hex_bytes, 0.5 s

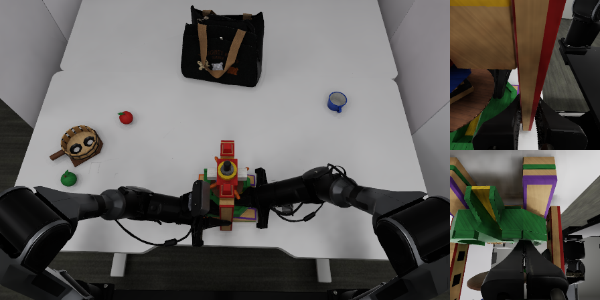R 36 762 231, -77 64 3, -3 1 -100, 0. L 3 745 185, 87 50 -3, -1 -5 -100, 15. Camera 848, 0 90 45, 100 0 0

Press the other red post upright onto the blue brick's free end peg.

7FE7FD8057FD808803FFF7DD7E882A8287FD7E2FFF
